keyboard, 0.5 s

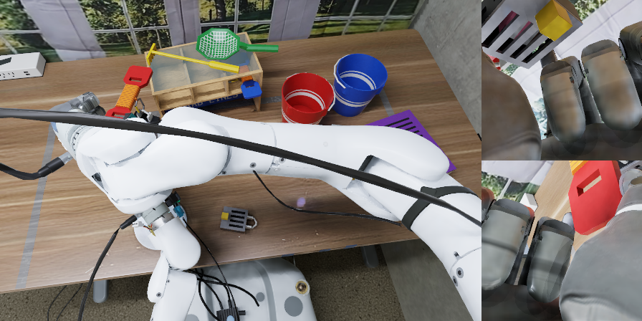R -234 470 330, 16 47 87, 98 0 -18, 48, tips -62 -133 235, -58 -194 236, -23 -143 136, -2 -144 133, 17 -150 125. L -205 564 382, 31 5 95, -95 2 31, 52, tips -83 133 221, -85 199 222, -45 148 126, -24 151 123, -4 157 116. Camera 772, 0 89 47, 100 1 0

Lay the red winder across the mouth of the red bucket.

R> x48 L> s1 z23
